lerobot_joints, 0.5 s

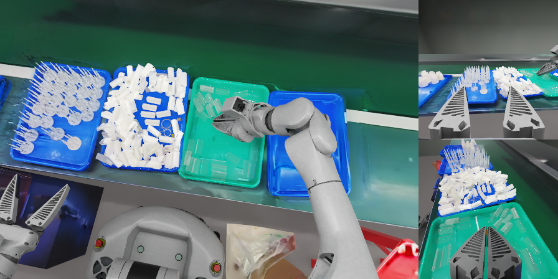R joints 20 -47 -84 -66 34 -16 60, 616 -145 61, 11 56 -82, 98 -20 0, 4. L joints 127 -3 -8 -163 -6 18 -5, 341 257 172, 93 -1 -37, 0 -100 1, 119. Camera 354 -165 947, 23 4 -97, 19 -98 1
{"right_j1.pos": 20.5, "right_j2.pos": -46.6, "right_j3.pos": -84.1, "right_j4.pos": -66.0, "right_j5.pos": 34.3, "right_j6.pos": -16.3, "right_j7.pos": 60.4, "right_grip.pos": 4, "left_j1.pos": 127.2, "left_j2.pos": -3.1, "left_j3.pos": -8.3, "left_j4.pos": -163.0, "left_j5.pos": -6.1, "left_j6.pos": 17.9, "left_j7.pos": -5.5, "left_grip.pos": 99}

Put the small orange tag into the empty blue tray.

{"right_j1.pos": 19.6, "right_j2.pos": -66.1, "right_j3.pos": -81.8, "right_j4.pos": -80.6, "right_j5.pos": 40.4, "right_j6.pos": -23.2, "right_j7.pos": 54.9, "right_grip.pos": 2, "left_j1.pos": 127.2, "left_j2.pos": -3.1, "left_j3.pos": -8.3, "left_j4.pos": -163.0, "left_j5.pos": -6.1, "left_j6.pos": 17.9, "left_j7.pos": -5.5, "left_grip.pos": 99}
